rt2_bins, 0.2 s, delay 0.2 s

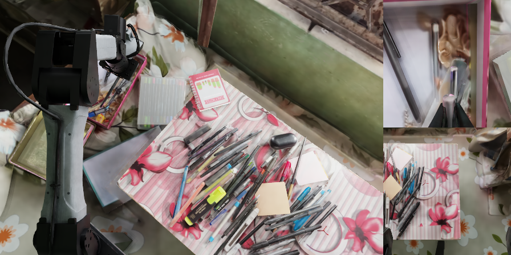R 274 -276 418, 45 0 -89, 0 -100 0, 98. L 412 567 -71, 17 27 -95, 21 -95 -23, 8. Camera 161 77 774, 26 21 -94, 62 -78 0

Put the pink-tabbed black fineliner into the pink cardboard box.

0 128 128 128 128 128 128 0 128 130 120 128 129 129 242
